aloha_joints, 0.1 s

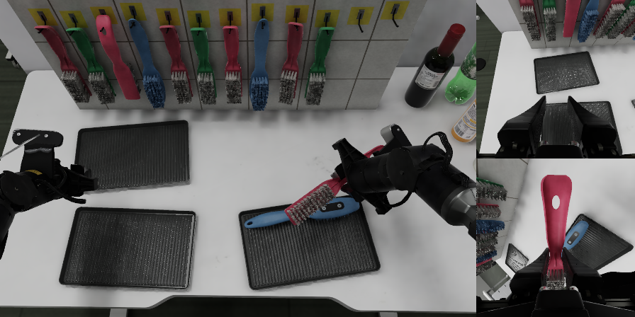R joints 21 90 -54 13 39 62, 317 -165 145, 32 27 -91, -71 -56 -42, 23. L joints 13 73 -40 -21 29 31, 310 336 169, 56 -4 -83, -7 -100 1, 38. Camera -6 -2 853, 46 4 -89, 3 -100 -3
[0.225, 1.268, -0.696, -0.364, 0.501, 0.549, 0.38, 0.371, 1.566, -0.946, 0.218, 0.677, 1.075, 0.23]

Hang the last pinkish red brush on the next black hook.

[0.225, 1.268, -0.696, -0.364, 0.501, 0.549, 0.38, 0.308, 1.564, -0.920, 0.346, 0.490, 0.726, 0.00]
